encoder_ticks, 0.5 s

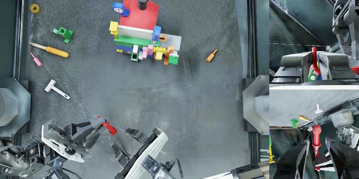R joints 26 15 7 -59 53 -77, -78 48 194, 45 66 -60, -74 66 17, 31. L joints -37 2 52 -63 -81 83, -40 81 248, 43 -89 12, -53 -37 -76, 6. Camera 2 -2 719, 8 1 -100, -1 -100 -1
2345,2219,2128,1376,2655,1175,31,1625,2068,2643,1328,1131,2995,6

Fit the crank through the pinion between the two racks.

2347,2241,2119,1380,2660,1192,32,1624,2077,2643,1326,1126,2994,0
